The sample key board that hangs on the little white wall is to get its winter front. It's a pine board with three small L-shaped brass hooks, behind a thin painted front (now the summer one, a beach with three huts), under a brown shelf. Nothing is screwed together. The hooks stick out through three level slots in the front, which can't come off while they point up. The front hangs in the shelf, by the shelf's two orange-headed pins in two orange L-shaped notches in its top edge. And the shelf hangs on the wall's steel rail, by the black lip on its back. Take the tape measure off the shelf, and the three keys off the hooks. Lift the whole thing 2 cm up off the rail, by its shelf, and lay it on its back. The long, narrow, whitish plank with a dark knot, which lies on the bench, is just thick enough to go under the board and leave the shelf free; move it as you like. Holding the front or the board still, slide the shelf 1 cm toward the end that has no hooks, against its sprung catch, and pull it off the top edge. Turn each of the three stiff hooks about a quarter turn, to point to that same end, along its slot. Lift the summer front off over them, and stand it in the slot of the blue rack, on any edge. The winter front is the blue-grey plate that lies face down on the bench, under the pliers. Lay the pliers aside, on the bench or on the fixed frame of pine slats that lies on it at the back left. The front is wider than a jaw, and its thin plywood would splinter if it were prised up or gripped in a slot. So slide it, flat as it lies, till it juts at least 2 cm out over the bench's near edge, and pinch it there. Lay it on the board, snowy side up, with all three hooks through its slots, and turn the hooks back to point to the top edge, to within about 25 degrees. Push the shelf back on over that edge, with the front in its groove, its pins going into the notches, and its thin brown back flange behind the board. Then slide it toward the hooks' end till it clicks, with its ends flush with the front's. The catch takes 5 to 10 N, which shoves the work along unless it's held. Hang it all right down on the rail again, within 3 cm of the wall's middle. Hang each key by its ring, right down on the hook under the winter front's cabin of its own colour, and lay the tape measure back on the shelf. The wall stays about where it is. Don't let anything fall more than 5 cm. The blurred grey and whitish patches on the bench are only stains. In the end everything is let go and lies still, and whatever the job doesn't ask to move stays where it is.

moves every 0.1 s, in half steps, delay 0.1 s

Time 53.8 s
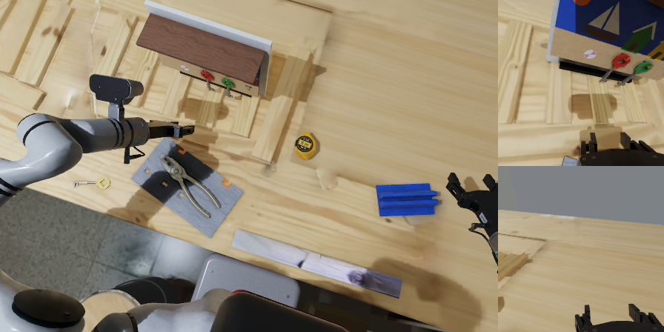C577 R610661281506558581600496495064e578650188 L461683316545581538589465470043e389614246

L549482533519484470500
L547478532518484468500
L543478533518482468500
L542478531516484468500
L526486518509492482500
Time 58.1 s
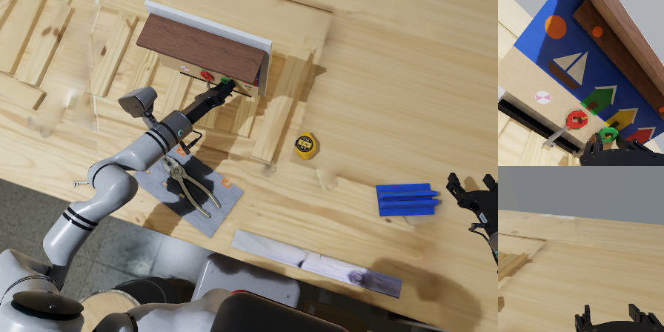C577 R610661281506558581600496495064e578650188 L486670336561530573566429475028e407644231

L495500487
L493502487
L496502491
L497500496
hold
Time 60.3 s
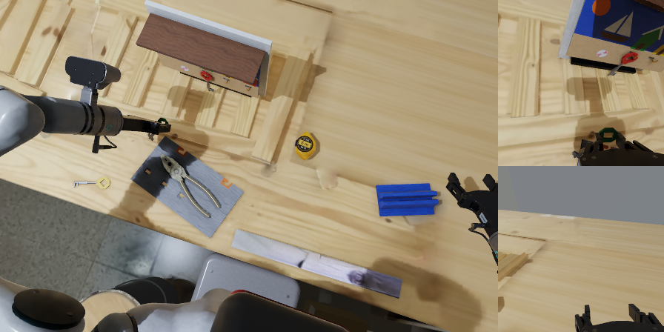C577 R610661281506558581600496495064e578650188 L447679313541588523588469464028e386603249

L462508481489512516490
L462508481489510516490
L446514472484514523490
L460508481489512516490
L460508483489512516490
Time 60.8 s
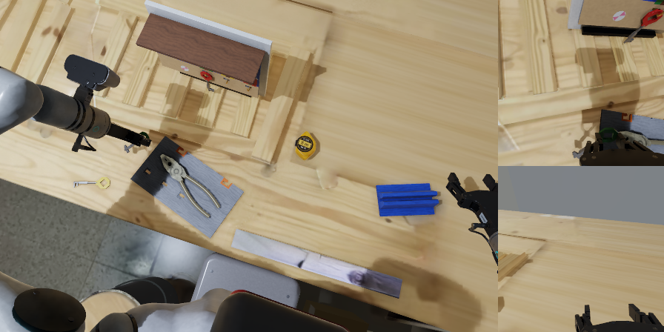C577 R610661281506558581600496495064e578650188 L435682306526596508588480457028e388598254

L446514472484514521490
L460508481489510516490
L460508481489512516490e514506518
L444512474484516523490e517508523
L461512479487510517490
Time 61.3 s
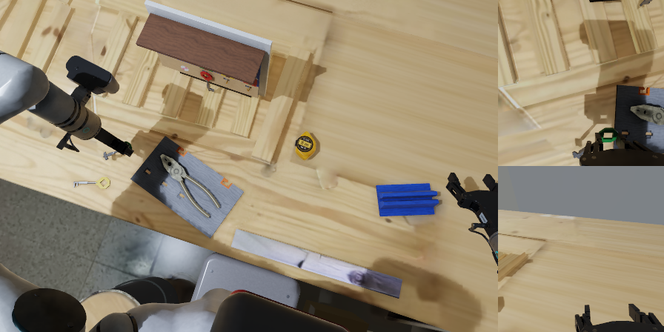C577 R610661281506558581600496495064e578650188 L423685300510599494585489449028e391597258

L464510480487512517490
L446512472484516521490
L462508481489512516490
L460508483487512517490
L446512474482516522490
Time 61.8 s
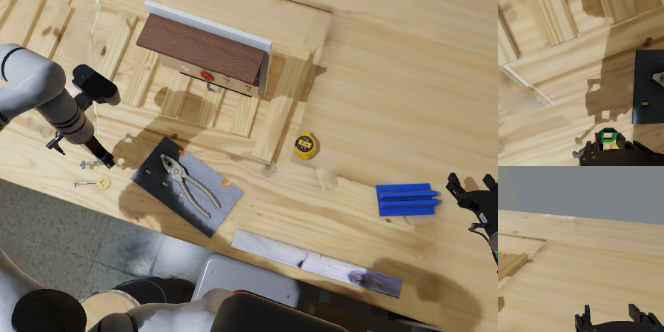C577 R610661281506558581600496495064e578650188 L412688294492598482580495440028e395598263

L462510481487510515490
L468508484490510512490
L462510481489512516490
L461510479487510517490
L480506490492506510490
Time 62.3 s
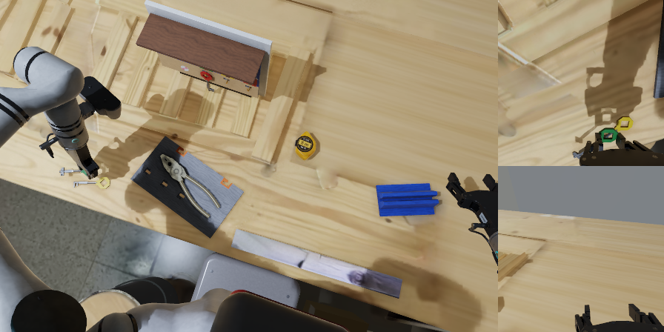C577 R610661281506558581600496495064e578650188 L400691288475593472574499433028e398600266

L487510494495504507490
L487514494495506505490
L486514492495506505490
L491510496
L496510499
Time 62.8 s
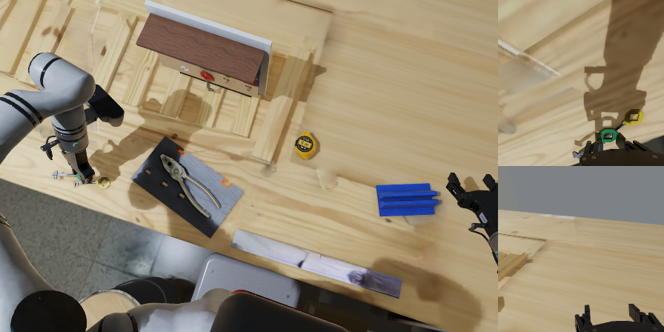C577 R610661281506558581600496495064e578650188 L396693286469590469571500429028e400603268

L498512498
L500514498
L500514500
L500514500
L500510500
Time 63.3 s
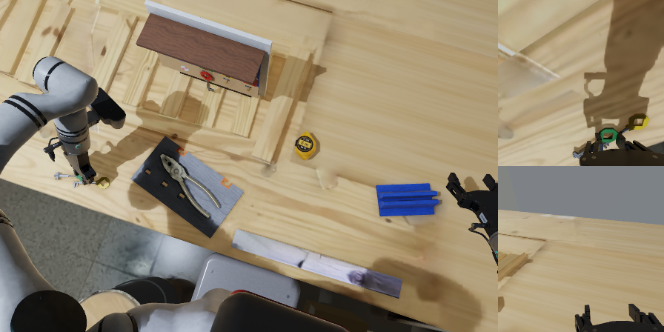C577 R610661281506558581600496495064e578650188 L396696286468589468571500429028e401604268

L500510500498500500517
L500510500500500500517
L502506500500500500513
L507506497
L507506497
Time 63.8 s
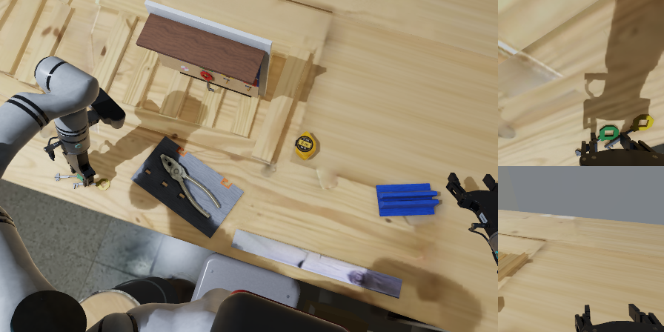C577 R610661281506558581600496495064e578650188 L395696287467589468571501429042e401605268

L507506497
L507506497
L507506497
L507506497
L507506497
L507506497
L507506497
L507506497
L507506497
L507506497
L515484501503498493500
L522464506504496491500
L529462523511490484500
L541476533516484477500
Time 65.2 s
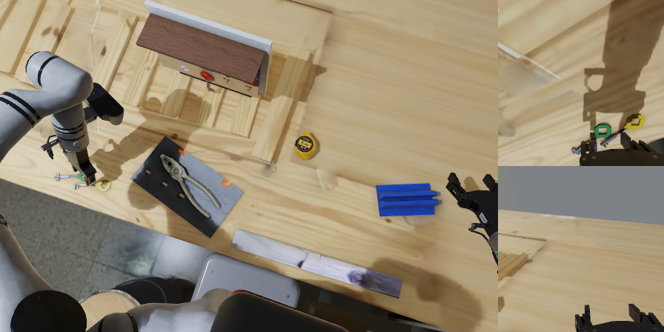C577 R610661281506558581600496495064e578650188 L399692288473591470572499431043e399602267

L546484536519482472500
L548486536519482472500
L547488534517482472500
L549488533517482470500
L549488533519480470500
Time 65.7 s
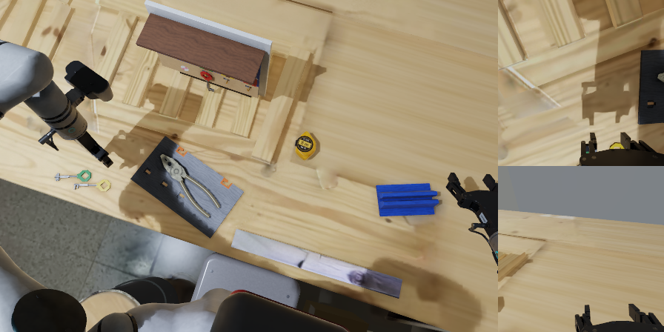C577 R610661281506558581600496495064e578650188 L412688298501599484581490442043e394599262

L549490533519480472500
L549490533517482472500
L551490535517482470500e486526470
L551490535517482470500e488534470
L553492531515482471500
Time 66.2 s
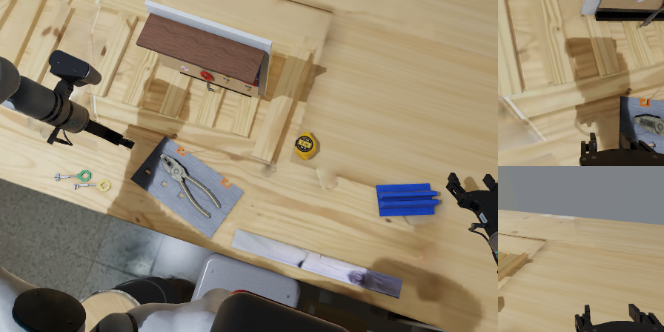C577 R610661281506558581600496495064e578650188 L425685308528596503585477453043e389602254

L553490533515482471500
L555490534517480470500
L553490535517480470500
L553488533517482470500
L555486534517480470500
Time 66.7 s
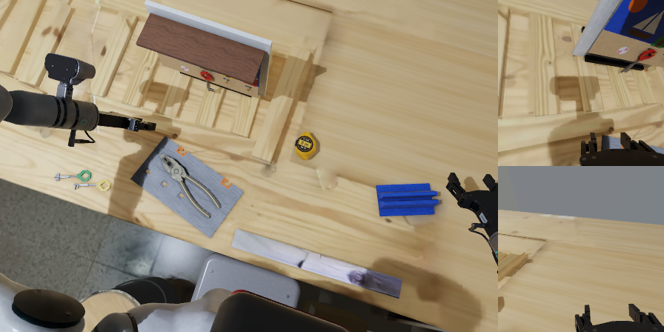C577 R610661281506558581600496495064e578650188 L439682317549584524584461462043e387611246

L555488534516480468500
L555486534516480468500
L555486532515480471500
L557482534517480472500
L555482534517478472500
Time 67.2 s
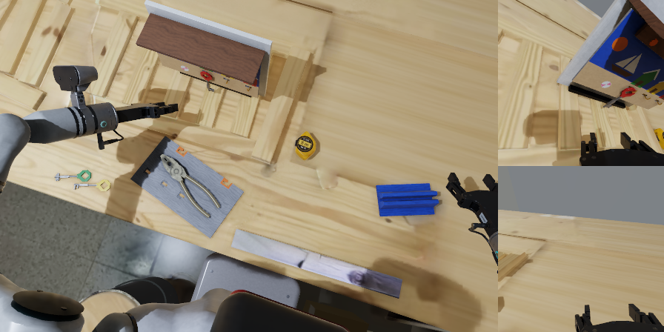C577 R610661281506558581600496495064e578650188 L453677327563563545578445469043e390623238

L553482531515480473500e539564468
L546486526512482477500e540558474
L540488519511486482500
L522494510506492491500
L516496507503494493500
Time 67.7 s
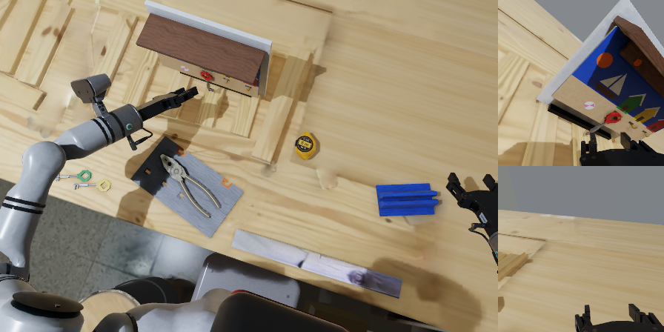C577 R610661281506558581600496495064e578650188 L464673333565545561570434473043e398636232

L518492511505492493500
L520494508504492491500
L516496507505494493500
L513496506503496495500
L513496504503496495500
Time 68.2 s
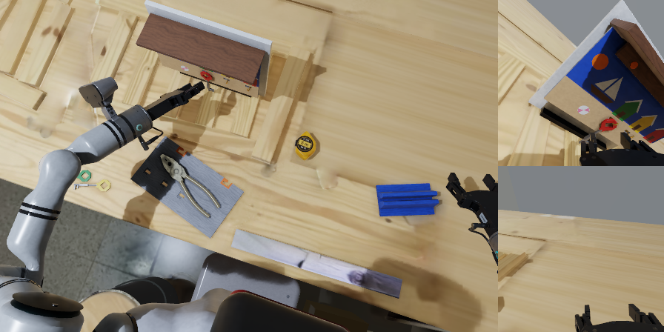C577 R610661281506558581600496495064e578650188 L468672336564538567568431475043e401639230

L511496506503496495500
L511496506503496495500
L511496504503496495500
L508498500
hold
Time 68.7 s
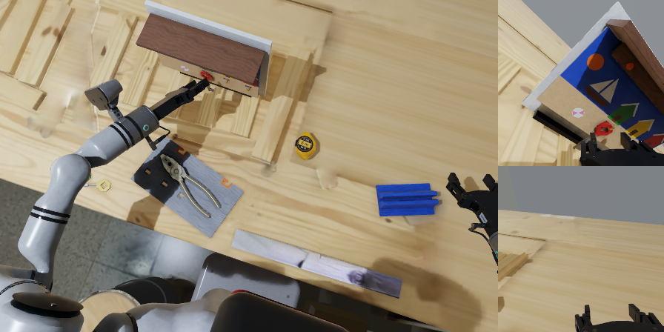C577 R610661281506558581600496495064e578650188 L470671337563534570566429475043e404642229

hold
hold
L506504509
L513508516
L520508519498500502500
L520506519
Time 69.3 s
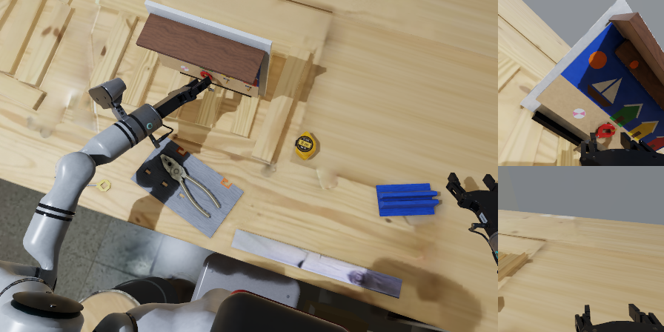C577 R610661281506558581600496495064e578650188 L472672339562534570566429476043e405642230

L513502516
L506502509
L505502503500502500472
L502500502500502500472
L502498500500500500481
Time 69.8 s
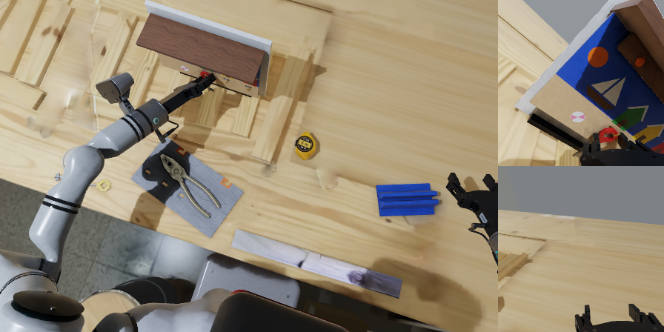C577 R610661281506558581600496495064e578650188 L474673341563535570567430475031e406642234

L500500500500500500488
L500500500500500500488
L498500500500500500488
L500492500
L500486502
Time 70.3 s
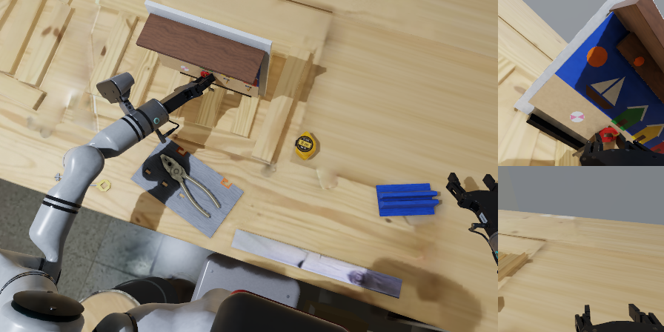C577 R610661281506558581600496495064e578650188 L474672341563535570567430475028e406642234

L498484502
L500482500
L499488496
L495496493
L492500489
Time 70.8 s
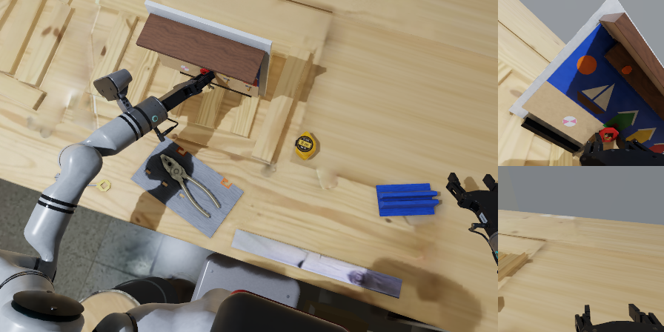C577 R610661281506558581600496495064e578650188 L474669341563535570567430475028e405641234

L493498487
L495500487
L493500487
L495500487
L496500491
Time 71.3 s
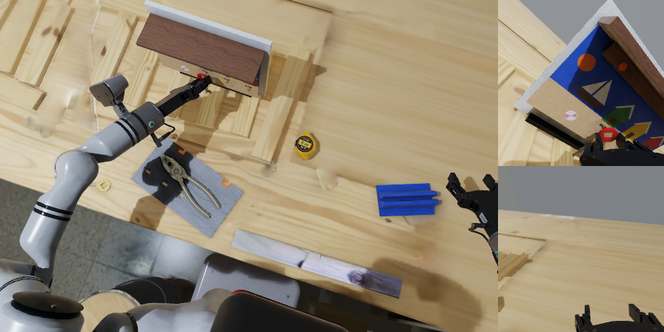C577 R610661281506558581600496495064e578650188 L473669338562535570567430475028e404641231

L497502496
hold
hold
hold
L484506491492508510490
L466512482484516521490
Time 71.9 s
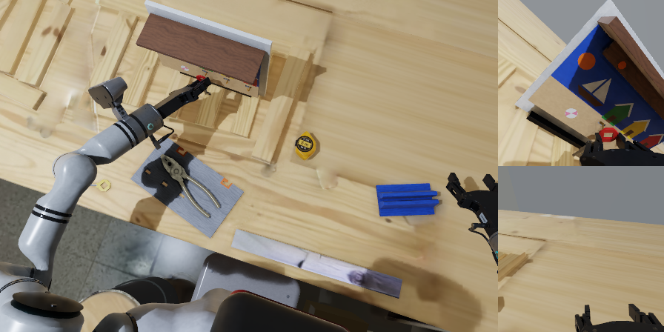C577 R610661281506558581600496495064e578650188 L472670336563537568568431475028e403640231

L454510480483520530490
L457512478483522530490
L457510478483520530490
L457508478483520530490
L457506476481520530490
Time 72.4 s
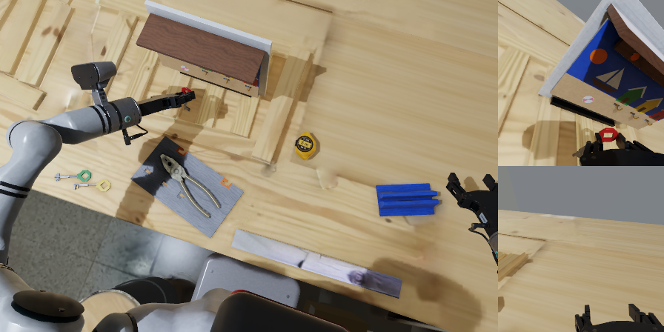C577 R610661281506558581600496495064e578650188 L462673330561562549578444473028e393626240

L456506474481520530490
L456506474483520530490
L458508471483518528490
L458510471481518528490
L456510472481520530490
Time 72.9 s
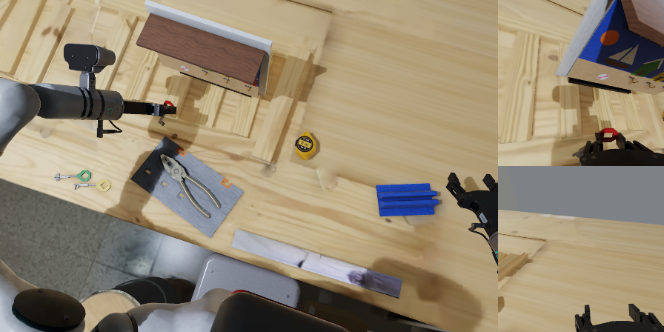C577 R610661281506558581600496495064e578650188 L451677322549583527586460467028e391612251

L456510472483520528490
L456512472483520528490e522480539
L456516470481518528490
L460518469481518528490
L458518469483520528490
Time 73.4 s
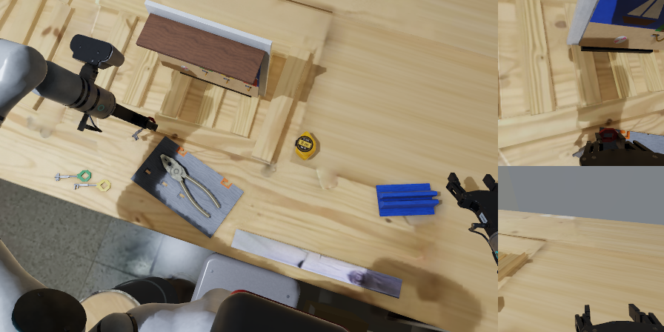C577 R610661281506558581600496495064e578650188 L439681314529596504587476458028e395605262

L454516472483520528490
L454516470481518528490
L458516469481518528490
L458516471481520528490
L458516471481520528490
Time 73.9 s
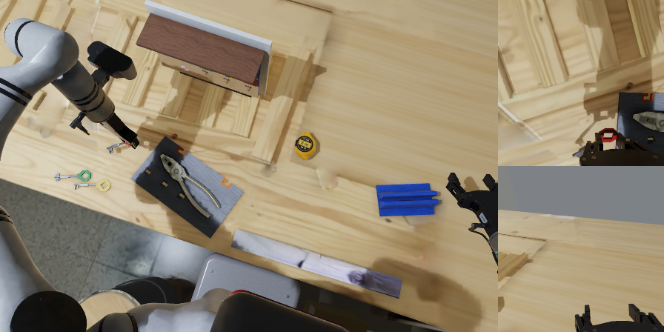C577 R610661281506558581600496495064e578650188 L426686305503599484583489446028e403603270

L460516471481518528490
L460516469481518526490
L462514473482518526490
L467512476484516523490
L477510484487512517490
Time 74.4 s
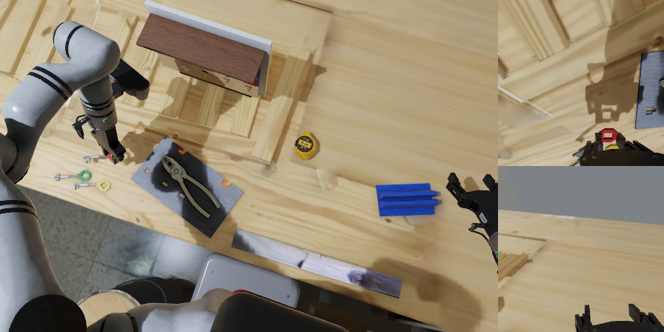C577 R610661281506558581600496495064e578650188 L415690297475592470575498434028e412605276

L484514489492508512490
L490516492495506507490
L493516493495506505490
L493510497
L500510500
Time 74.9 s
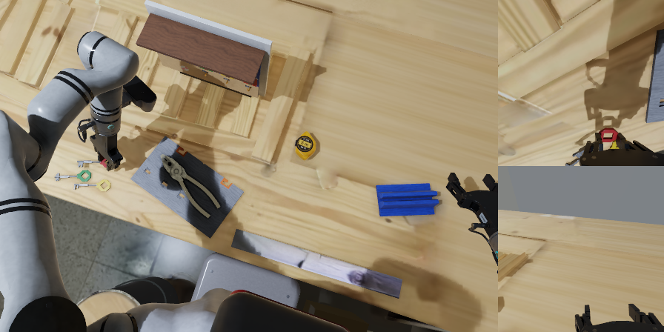C577 R610661281506558581600496495064e578650188 L411693295466587465571500429028e417608278

L500512502
L500514500
L500514500
L498514500
L498508500
